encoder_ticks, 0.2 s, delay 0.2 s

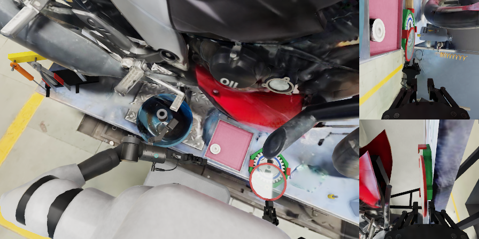R joints -42 23 -3 -66 94 14 70, 188 -292 21, 95 32 2, 2 0 -100, 18. L joints 23 39 27 -106 -95 38 -17, 225 -3 110, 24 -95 -20, 7 -19 98, 18. Camera 106 39 904, 28 12 -95, 38 -92 0
1567,2314,2013,1294,3119,2208,2843,18,2305,2492,2354,836,963,2477,1860,18

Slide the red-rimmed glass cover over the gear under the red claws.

1559,2315,2014,1303,3117,2208,2857,19,2305,2492,2354,836,963,2477,1860,19
